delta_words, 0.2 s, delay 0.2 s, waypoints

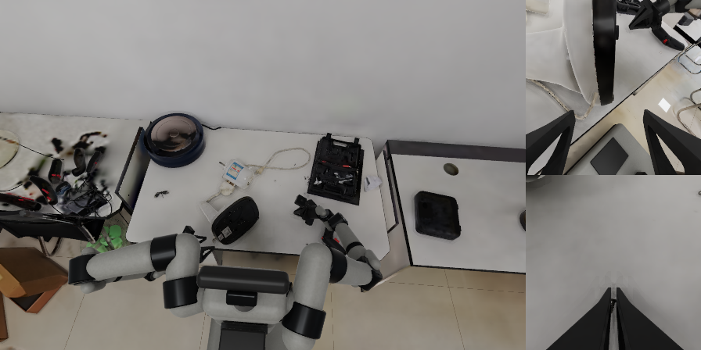R 182 1258 562, -66 69 28, 40 1 92, 5. L -201 1180 385, 78 41 46, 61 -37 -70, 67. Camera 1284, 2 85 52, 100 -2 0

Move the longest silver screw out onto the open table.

R left 5 down 7 ccw 1 close 5 L right 0 tipaway 0 open 1
